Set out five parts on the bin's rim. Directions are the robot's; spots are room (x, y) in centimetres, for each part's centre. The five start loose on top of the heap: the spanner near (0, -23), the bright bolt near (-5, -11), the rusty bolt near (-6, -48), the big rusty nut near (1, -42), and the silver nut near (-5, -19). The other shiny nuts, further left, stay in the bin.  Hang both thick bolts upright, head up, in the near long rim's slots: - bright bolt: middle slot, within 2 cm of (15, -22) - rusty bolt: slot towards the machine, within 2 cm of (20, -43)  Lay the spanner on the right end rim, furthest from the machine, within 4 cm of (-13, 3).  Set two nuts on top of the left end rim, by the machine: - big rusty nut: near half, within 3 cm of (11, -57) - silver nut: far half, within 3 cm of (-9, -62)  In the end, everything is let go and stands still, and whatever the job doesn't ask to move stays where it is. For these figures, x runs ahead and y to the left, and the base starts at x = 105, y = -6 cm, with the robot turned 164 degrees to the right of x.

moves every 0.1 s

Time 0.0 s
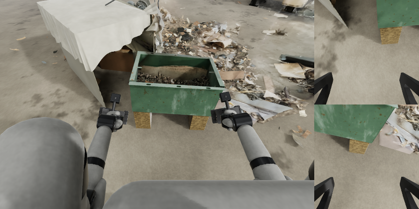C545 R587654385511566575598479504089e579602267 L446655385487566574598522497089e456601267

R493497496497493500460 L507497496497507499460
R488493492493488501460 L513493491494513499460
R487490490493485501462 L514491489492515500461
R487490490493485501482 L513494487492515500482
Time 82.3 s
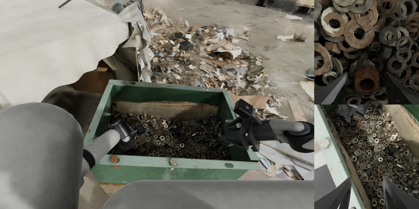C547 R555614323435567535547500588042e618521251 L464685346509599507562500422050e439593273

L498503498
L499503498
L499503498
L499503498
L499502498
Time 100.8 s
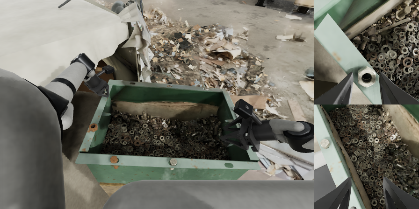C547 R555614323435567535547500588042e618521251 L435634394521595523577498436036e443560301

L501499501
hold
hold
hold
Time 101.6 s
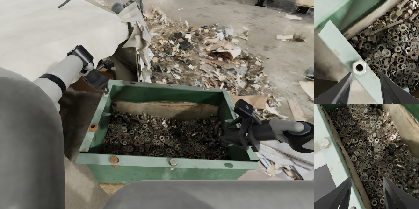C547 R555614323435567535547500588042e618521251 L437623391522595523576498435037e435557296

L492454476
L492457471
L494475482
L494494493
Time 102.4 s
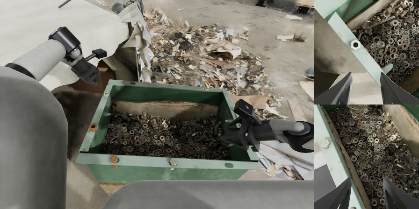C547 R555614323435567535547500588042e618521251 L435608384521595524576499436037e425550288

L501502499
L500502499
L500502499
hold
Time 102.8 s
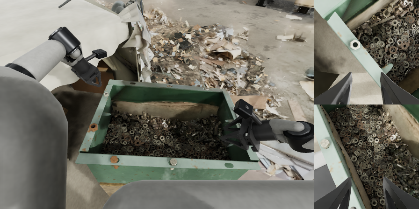C547 R555614323435567535547500588042e618521251 L435609383521595524576499435037e425550288

hold
hold
hold
hold
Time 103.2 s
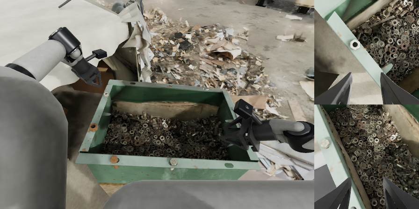C547 R555614323435567535547500588042e618521251 L435609383521595523576499436037e425550288

hold
hold
hold
hold
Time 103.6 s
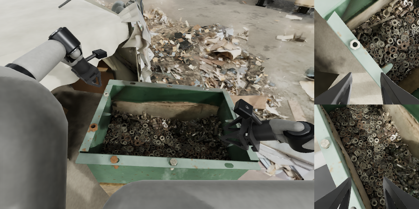C547 R555614323435567535547500588042e618521251 L435609383521595523576499436037e425550288

done
